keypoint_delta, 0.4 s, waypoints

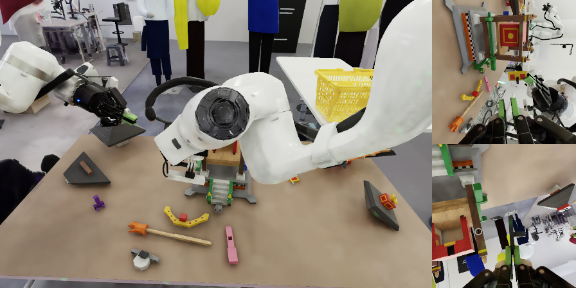R -69 344 537, -24 58 77, -96 -23 -12, 6. L -242 348 616, 90 37 -25, 39 -92 5, 12. Camera 577, 1 57 82, 100 -2 0

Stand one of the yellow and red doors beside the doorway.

R552506481507493505517499507 L500500500502496500499504500
